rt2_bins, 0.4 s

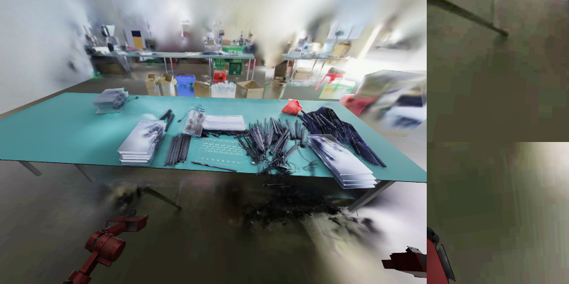R 330 -623 136, 19 -5 -98, -24 -97 0, 74. L 550 395 -26, 61 -1 -79, 1 -100 2, 74. Base. Head 0 40. Camera 222 -1 767, 77 1 -64, 1 -100 0

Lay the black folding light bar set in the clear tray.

0 128 128 128 128 128 128 1 128 128 128 128 128 128 0 145 128 133 128 128
